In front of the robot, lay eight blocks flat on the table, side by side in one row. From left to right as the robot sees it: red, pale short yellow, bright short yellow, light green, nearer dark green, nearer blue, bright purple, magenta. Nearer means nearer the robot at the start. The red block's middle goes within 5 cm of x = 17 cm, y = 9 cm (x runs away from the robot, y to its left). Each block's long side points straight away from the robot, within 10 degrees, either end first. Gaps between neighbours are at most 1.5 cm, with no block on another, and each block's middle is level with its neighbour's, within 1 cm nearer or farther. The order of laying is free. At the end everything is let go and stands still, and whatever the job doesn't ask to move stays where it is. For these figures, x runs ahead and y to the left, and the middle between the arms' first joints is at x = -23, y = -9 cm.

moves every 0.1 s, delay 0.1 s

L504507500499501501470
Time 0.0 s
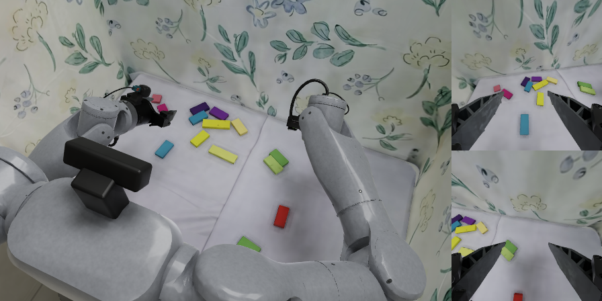C557 R554711408515584552597499474079e560661298 L452708426542560569585501447079e368690333

L508515500498502501470
L518534500495505503482e499493521
L525549501492507505500e504493531
L526555502492508507500
L528554502492508506500
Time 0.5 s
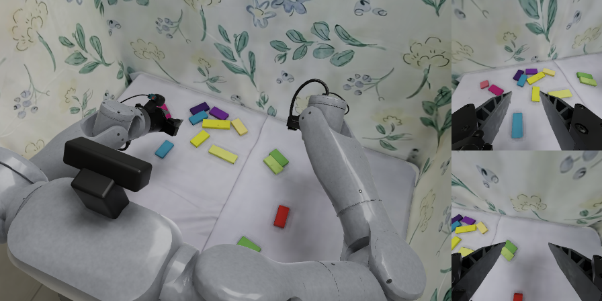C557 R554711408515584552597499474079e560661298 L460724426544567560580501441049e370689341

L525547502493507505500
L521539502494506505500e517497525
L514526502496504503500e511495520
L509516502498503502500
L504507501
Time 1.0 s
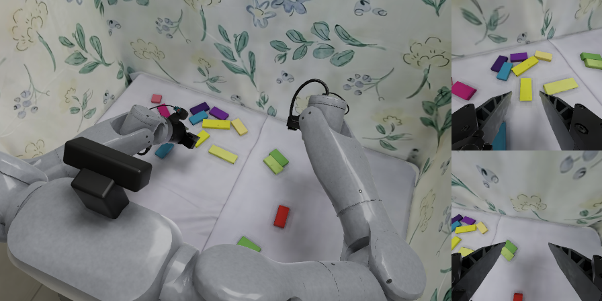C557 R554711408515584552597499474079e560661298 L470744427544576547574500432049e378688351

L502502500
hold
hold
L504504504
L507508508
L510513510
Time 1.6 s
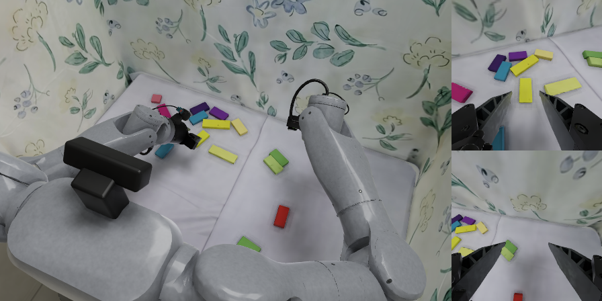C557 R554711408515584552597499474079e560661298 L471746428544577547573500432049e380688353

L510516511
L507518507
L504517503
L502513500e502498505
L501509499e500497505
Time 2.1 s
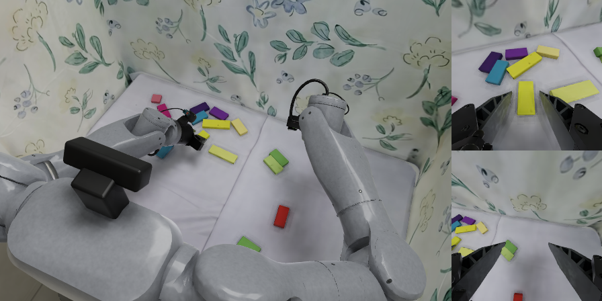C557 R554711408515584552597499474079e560661298 L475754432544577547573499432049e384689355

L499504501501500501470
L498502501501500501470
L499495500500500500482
L500491500500500500491
L500484501500500500492
